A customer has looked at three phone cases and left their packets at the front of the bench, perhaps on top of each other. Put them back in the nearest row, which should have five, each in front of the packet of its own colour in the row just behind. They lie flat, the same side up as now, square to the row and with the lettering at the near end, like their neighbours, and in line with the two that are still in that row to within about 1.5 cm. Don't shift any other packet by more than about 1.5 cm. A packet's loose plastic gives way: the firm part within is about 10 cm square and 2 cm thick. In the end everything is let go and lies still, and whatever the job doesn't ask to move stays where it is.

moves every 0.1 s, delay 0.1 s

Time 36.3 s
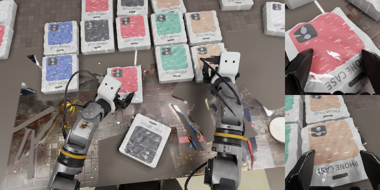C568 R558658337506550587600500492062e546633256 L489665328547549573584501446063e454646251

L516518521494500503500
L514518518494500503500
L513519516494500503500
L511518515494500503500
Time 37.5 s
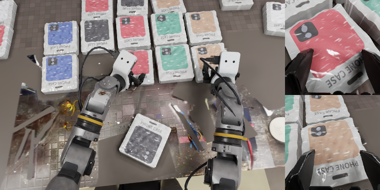C568 R558658337506550587600500492062e546633256 L496663340544558569585499447063e462635266

L508479502503502499500
L507487502503501499500
L507489502503501500500
L507489502503502500500
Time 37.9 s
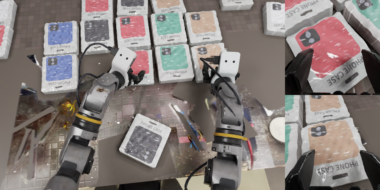C568 R558658337506550587600500492062e546633256 L496659340544557570585499448063e462634267

L508490502502502500500
L507492501
L504495501
L502498500
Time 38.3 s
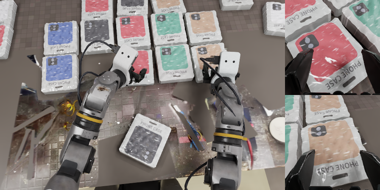C568 R558658337506550587600500492062e546633256 L497657341545556570584500446063e462633267

L501498500
hold
hold
hold
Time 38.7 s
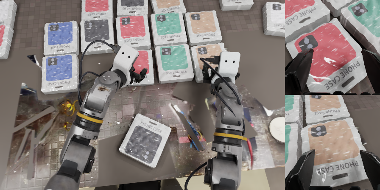C568 R558658337506550587600501492062e546633256 L498657341545556570584500446063e463633267

hold
hold
R497497498499497500460 L500497495500503499460
R493494495499493500460 L500493490501505499460
R491493492498490500460 L500491486501507499460
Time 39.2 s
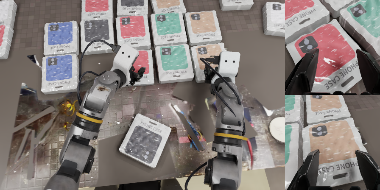C568 R557658336503550586600501496031e547633256 L498655340547555569583500444029e462634267

R491493494498491500468 L500494488500505500471
R491493494498491500481 L500494488499505500484
R490493493497491500500 L500495486499506500500
R490491492498490500500 L498495485499507500500
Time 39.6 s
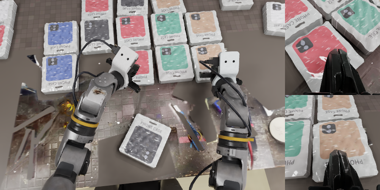C568 R555655334494552585600500507000e550633254 L498652335552554566579501438000e459635266

R490492491497490500500 L499494484500507499500
R492494493498492500500 L499495488499505499500
R492495493498492500500 L499495487499505499500
R491495492498491500500 L498496486499505499500
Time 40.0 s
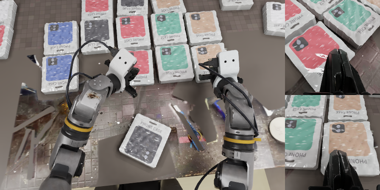C568 R552652332485554583598500518000e552632254 L498649331557554562573500432000e455635265

R492494491497490500500 L498494485500506499500
R490493491497489500500 L499494484500506499500
R493496494498493500500 L498497489499504500500
R492496494498492500500 L498500488499504499500
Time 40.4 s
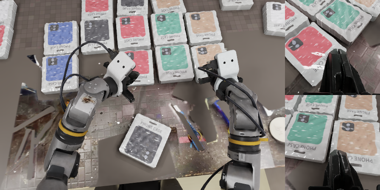C568 R549650329476557579596500529000e555630253 L499646326562552558568501427000e452636263

R491497493498490500500 L497502486499505499500
R490498491497489500500 L497501483499506499500
R491497492498490500500 L498501485499505499500
R491499492499490500500 L498503485499505499500
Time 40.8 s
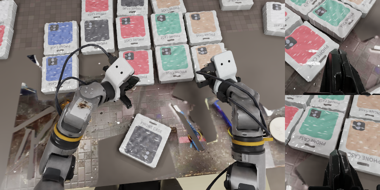C568 R546650326466560573591501541000e557629252 L499645321566552554563500422000e450637262

R490500492499489499500 L497506485499505499500
R490502491498488499500 L497506484500505499500
R492502492498490499500 L498504486500505499500
R492502492498490500500 L498504486500505499500
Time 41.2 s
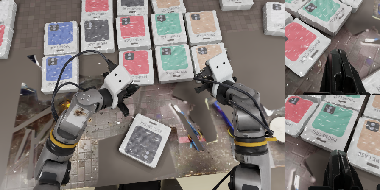C568 R542651323458562566584501554000e559628252 L499647315570551549557500418000e447638259

R492501492498490500500 L498505485500505499500
R492502491498489499500 L497506483500505499500
R493501493499490499500 L497504486500504499500
R493500493499490499500 L497504486500504499500
